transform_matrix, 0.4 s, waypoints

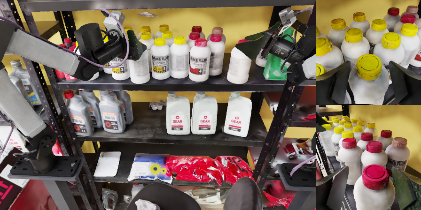R 363 -230 157, 53 80 29, 83 -55 1, 75. L 367 153 149, 83 -54 11, -54 -84 0, 68. Camera -411 2 450, 80 9 -59, 8 -100 -4
right matrix: -0.166 0.832 0.529 0.363 -0.235 -0.554 0.798 -0.230 0.958 0.008 0.287 0.157; gripper: 0.075
left matrix: -0.093 -0.543 0.835 0.367 0.058 -0.840 -0.539 0.153 0.994 -0.002 0.110 0.149; gripper: 0.068

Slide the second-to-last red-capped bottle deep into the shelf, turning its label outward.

right matrix: -0.158 0.825 0.543 0.365 -0.237 -0.565 0.790 -0.231 0.958 -0.004 0.285 0.154; gripper: 0.076
left matrix: -0.091 -0.543 0.835 0.367 0.057 -0.840 -0.540 0.153 0.994 -0.002 0.107 0.148
